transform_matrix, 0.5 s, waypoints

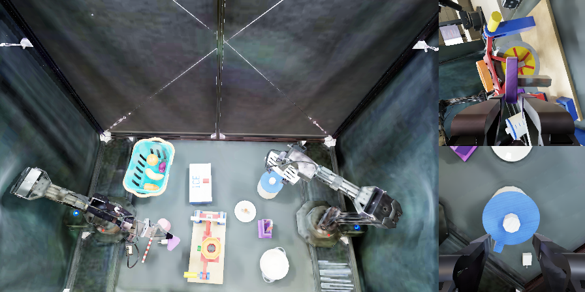R 159 -248 191, 3 3 -100, 69 73 4, 51. L -88 177 174, -28 -86 -43, 33 33 -88, 13. Camera -229 5 1247, 44 -1 -90, 2 -100 2
right matrix: -0.727 0.687 0.025 0.159 0.687 0.726 0.025 -0.248 -0.001 0.035 -0.999 0.191; gripper: 0.051
left matrix: -0.900 0.332 -0.284 -0.088 0.393 0.329 -0.859 0.177 -0.191 -0.884 -0.426 0.174; gripper: 0.013

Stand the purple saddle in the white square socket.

right matrix: -0.725 0.689 0.005 0.161 0.689 0.725 0.005 -0.247 0.000 0.007 -1.000 0.184
left matrix: -0.936 0.188 -0.298 -0.078 0.337 0.233 -0.912 0.143 -0.102 -0.954 -0.282 0.184; gripper: 0.000
